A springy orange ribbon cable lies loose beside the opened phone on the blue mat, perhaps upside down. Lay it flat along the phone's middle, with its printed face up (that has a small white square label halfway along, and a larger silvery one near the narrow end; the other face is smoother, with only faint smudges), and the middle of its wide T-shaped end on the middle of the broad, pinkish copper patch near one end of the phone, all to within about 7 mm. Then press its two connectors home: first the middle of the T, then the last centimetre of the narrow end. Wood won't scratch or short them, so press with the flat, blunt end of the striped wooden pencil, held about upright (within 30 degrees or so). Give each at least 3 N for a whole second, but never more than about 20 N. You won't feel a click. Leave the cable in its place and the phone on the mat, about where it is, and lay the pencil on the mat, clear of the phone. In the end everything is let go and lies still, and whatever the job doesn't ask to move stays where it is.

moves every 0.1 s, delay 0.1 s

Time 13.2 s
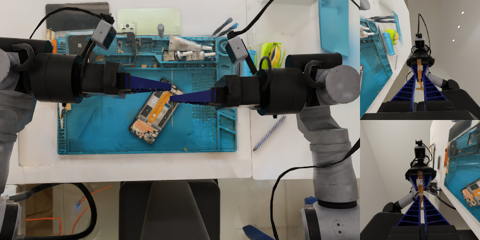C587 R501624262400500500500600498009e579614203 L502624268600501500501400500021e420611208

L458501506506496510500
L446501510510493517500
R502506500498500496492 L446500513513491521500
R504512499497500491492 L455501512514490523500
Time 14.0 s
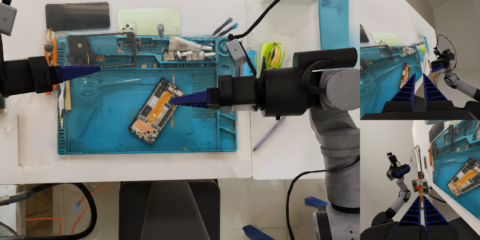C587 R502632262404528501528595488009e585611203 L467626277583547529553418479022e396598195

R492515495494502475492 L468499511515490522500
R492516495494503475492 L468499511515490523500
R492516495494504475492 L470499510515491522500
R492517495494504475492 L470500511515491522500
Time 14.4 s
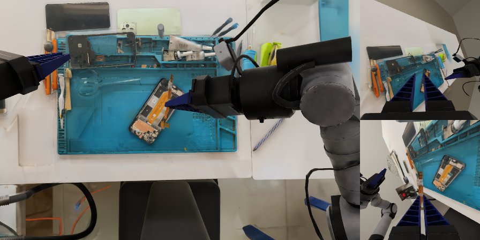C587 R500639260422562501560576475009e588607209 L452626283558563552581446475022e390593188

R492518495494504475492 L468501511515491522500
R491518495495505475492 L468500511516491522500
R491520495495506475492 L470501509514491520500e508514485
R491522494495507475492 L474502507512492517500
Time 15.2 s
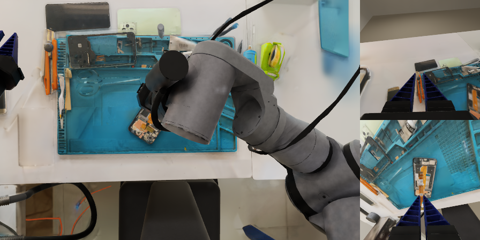C587 R493660256486599500584512447009e563599230 L429626291511557582599500486022e392596178

R500528500499508486492 L501502498
R500520500499505492492 L501502499
R502511501500503497492 L500502499
R500504500e500495504
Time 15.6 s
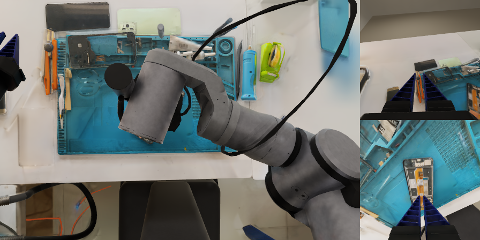C587 R493668256499600500580500440009e554596233 L429626291512557581599500486022e392596178

Re502494504
R501500502
hold
hold
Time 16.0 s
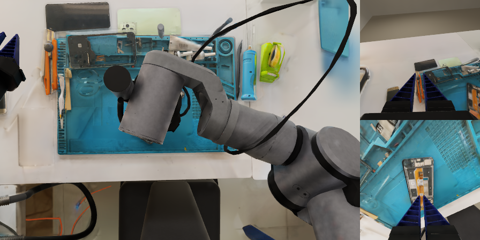C587 R493668256500600500580500440009e555595234 L429626291512557581599500486022e392596178

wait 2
R500502501
R501505502
R501505502
R500505501e500491507
R499506501500499499492e500490508
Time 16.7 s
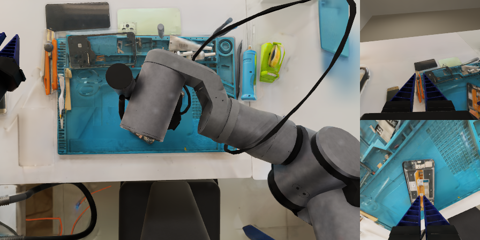C587 R493670257499600500580501440009e554595234 L429626291512557581599500486022e392596178

R502505503
R500504500
R499504500
R500504500
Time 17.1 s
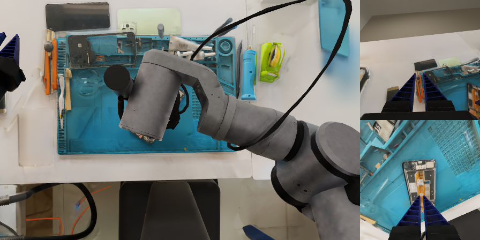C587 R493672257500600500580500440009e554593236 L429626291512557581599500486022e392596178

R500504499e502495503
R500504499e502494504
R501504499
R500500500
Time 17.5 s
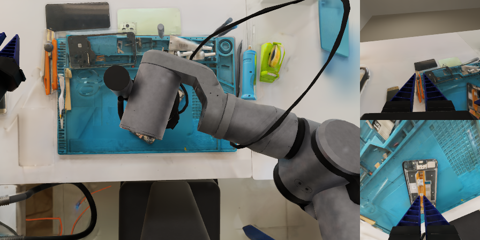C587 R493672257500600500581500441009e554591236 L429626291512557581599500486022e392596178

hold
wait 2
R500501500500500500514
R500501500500500500512
R500500500500500500509
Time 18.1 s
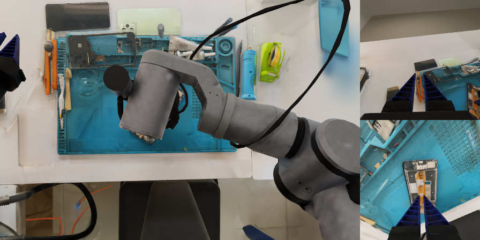C587 R493672257500600500580500441014e554591237 L429626291512557581599500486022e392596178

hold
hold
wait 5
R505491498
R510481497501500499500
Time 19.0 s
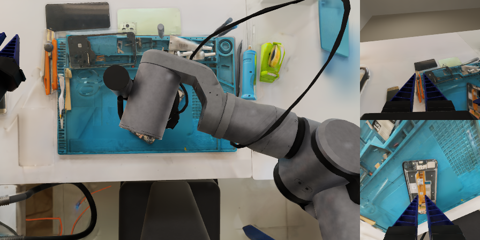C587 R493672257500600500580500441019e555591237 L429626291512557581599500486022e392596178

R529473494505501496500
R545470490508501493500
R557476486509500492500
R558483484509500492500e545484498
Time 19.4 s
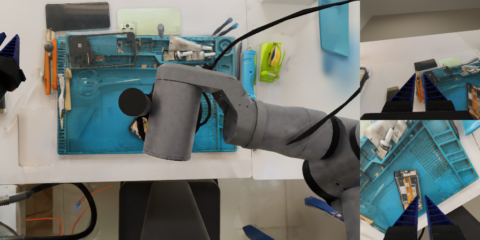C587 R508662255508599509579499438019e567588238 L429626291512557581599500486022e392596178

R561489482509501490500e542482496
R562491483510501490500
R562496483511501490500
R562499482512501489500
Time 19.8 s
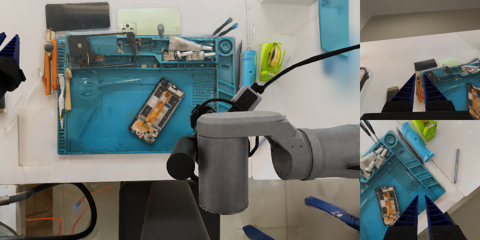C587 R533657250521595523577499436019e584582235 L429626291512557581599500486022e392596178

R561504481512501488500e527490488
R562507481513502487500e523492488
R556513485514502486500
R548520485514502486500
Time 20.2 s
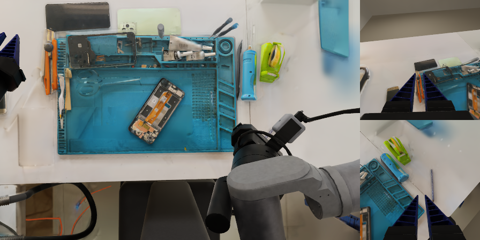C587 R559659245537583542574500433019e594580231 L429626291512557581599500486022e392596178

R530520488510501489500
R516514497507499492500
R506506502504500496500
R503501502
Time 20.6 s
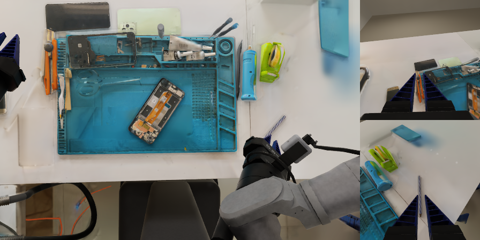C587 R569666242548572551573500431019e588582233 L429626291512557581599500486022e392596178

R500499502
hold
hold
hold
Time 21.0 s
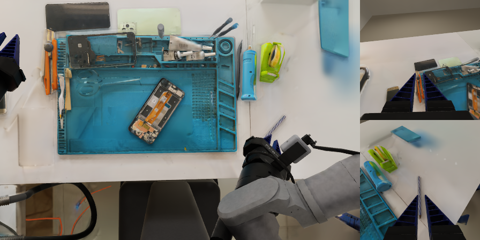C587 R569667242548571551573500431019e587582234 L429626291512557581599500486022e392596178

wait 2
R500502501
R500504501
R499506501
R499505500e507508491
R499505501500499500500e509510489
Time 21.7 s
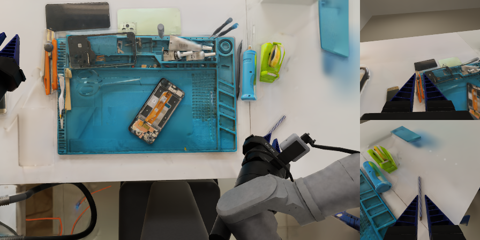C587 R569668243548571552573500432019e587583234 L429626291512557581599500486022e392596178

R500505500
R500505501
R499506502
R499506502e505507492
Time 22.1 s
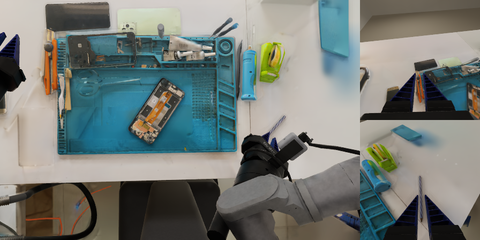C587 R569670244548570552573501432019e588586231 L429626291512557581599500486022e392596178

R499505501499499500500e507508490
R501506499
R500506500
R500506499
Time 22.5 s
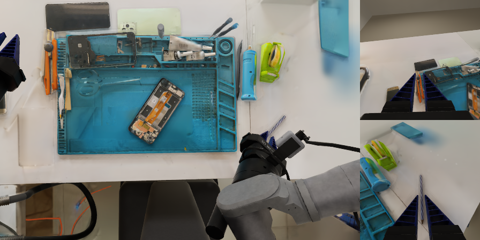C587 R569672244548571552573500432019e590588229 L429626291512557581599500486022e392596178

R500505499e504507492
R500504499e505508490
R501503499
R500503500
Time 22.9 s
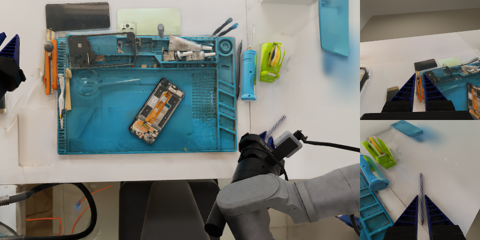C587 R569674244548571552574500432019e590590227 L429626291512557581599500486022e392596178

R500503500
R499503500
R500500500
hold
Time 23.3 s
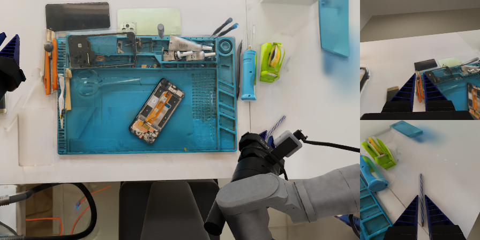C587 R569674244548570552573500432019e590590226 L429626291512557581599500486022e392596178

hold
hold
R500500500500500500480
R500500500500500500480
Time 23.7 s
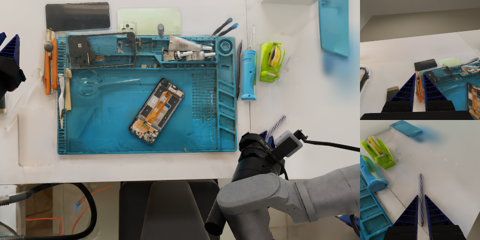C587 R569674244548571552573500432008e591590226 L429626291512557581599500486022e392596178

R500500500500500500492
R500500500500500500495
R500500500500500500495
R500500500500500500495
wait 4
R497490501500500501495
R495479501500501502495
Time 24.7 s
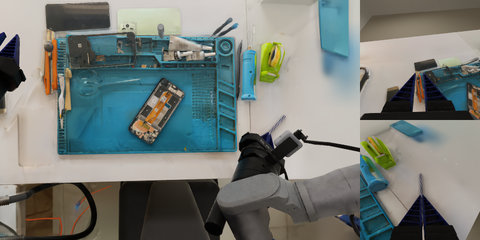C587 R569673244548571552573500432005e592588227 L429626291512557581599500486022e392596178

R479467505498503512495
R464460508497504521495
R454467510496506527495
R451478509495507528495
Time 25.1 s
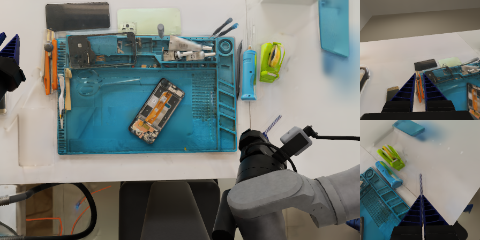C587 R557660245531584544567513427005e596578230 L429626291512557581599500486022e392596178

R452484510494508527495
R452488510493508527495
R453490512492509527495
R454492511491509526495
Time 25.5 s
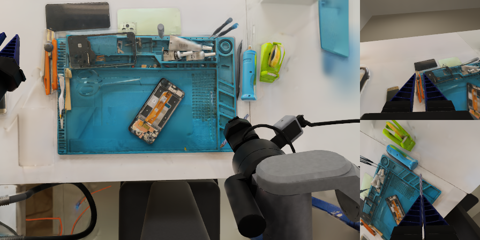C587 R536655247500595530550526418005e603571228 L429626291512557581599500486022e392596178

R455493511490509525495
R455495510489509524495e505512490
R455495511488509524495e501518491
R454495509486509525495
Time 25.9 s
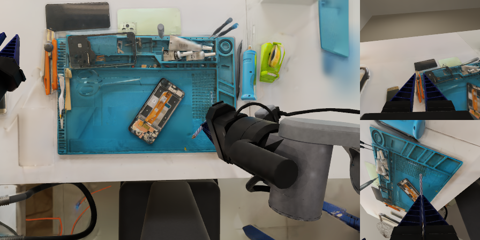C587 R519653249472594517533526409005e605572225 L429626291512557581599500486022e392596178

R456494511485509523495
R455494511484509523495
R458493510485508521495
R463493509486507518495
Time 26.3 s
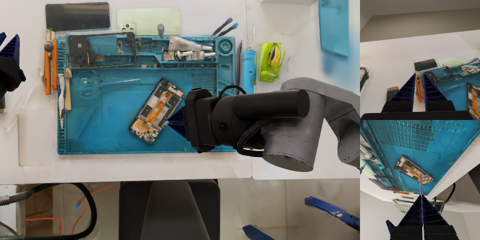C587 R497649252440580499514510401005e601581224 L429626291512557581599500486022e392596178

R474494507490505513495e486523498
R484497506494503508495e490518497
R493499502497502503495
R498500501
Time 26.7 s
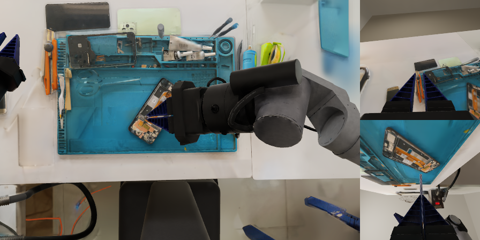C587 R490647254430571495509501400005e597587224 L429626291512557581599500486022e392596178

hold
hold
hold
R499502498
R499503497
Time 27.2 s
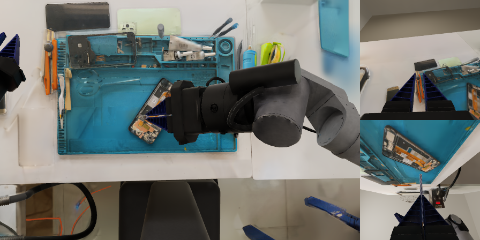C587 R489647254430571495508501400005e597587224 L429626291512557581599500486022e392596178

R498505493
R496506491
R495507489
R495507489
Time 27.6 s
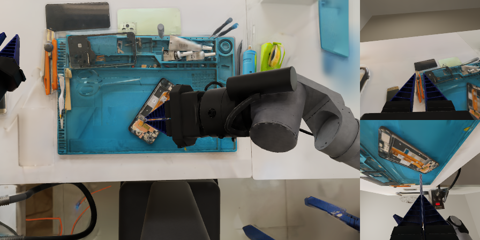C587 R489649252430571495508501400005e597588223 L429626291512557581599500486022e392596178

R497508490
R497509492
R497510494
R498510496
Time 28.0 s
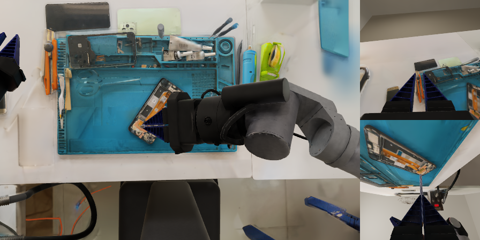C587 R487653248430571495508501400005e597590222 L429626291512557581599500486022e392596178

R500507498499499500495
R500505499
R500503500
hold
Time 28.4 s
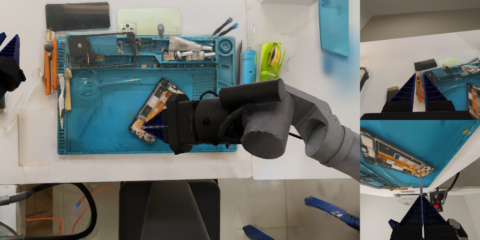C587 R487655248430571494509500400005e596591221 L429626291512557581599500486022e392596178

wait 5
R500500498
R500500498
R500501498
hold
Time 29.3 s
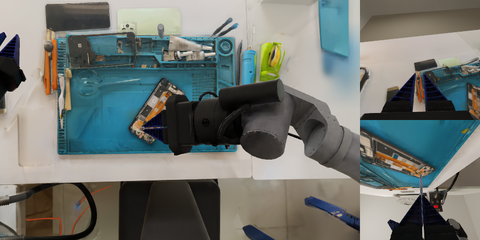C587 R487655247430571494509500400005e596591221 L429626291512557581599500486022e392596178

hold
R500500501
hold
R500501501
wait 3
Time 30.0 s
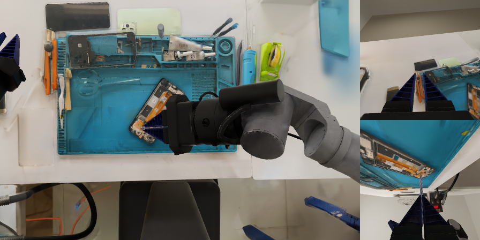C587 R487656247430571494509500400005e596592221 L429626291512557581599500486022e392596178

R499501499
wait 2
R500501501
hold
R500501500
